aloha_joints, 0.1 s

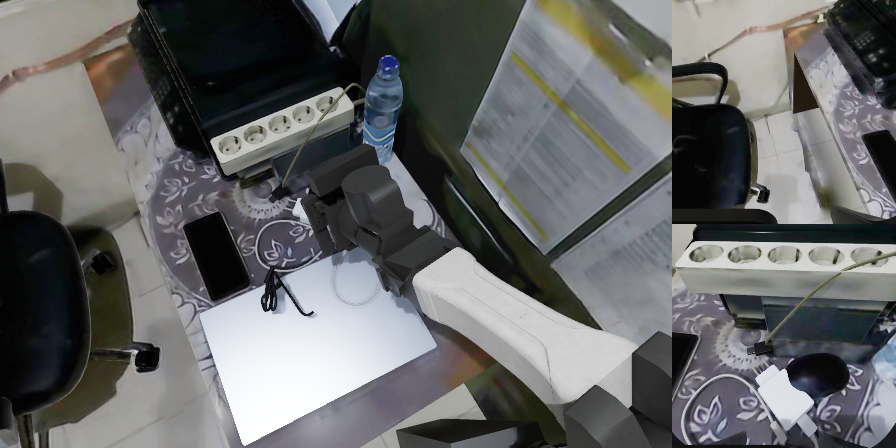R joints 21 99 60 3 -1 1, 428 -140 83, 75 30 -59, 35 -94 -3, 62. L joints 1 71 73 -41 0 0, 338 311 240, 78 2 -63, 2 -100 -1, 74. Camera 143 -79 699, 41 -9 -91, -22 -98 0
[0.018, 1.235, 1.274, -0.715, -0.006, 0.006, 1.00, 0.363, 1.723, 1.039, 0.056, -0.012, 0.022, 0.84]

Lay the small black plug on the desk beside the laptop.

[0.018, 1.235, 1.274, -0.715, -0.006, 0.006, 1.00, 0.412, 1.928, 1.219, 0.118, 0.008, 0.005, 0.83]
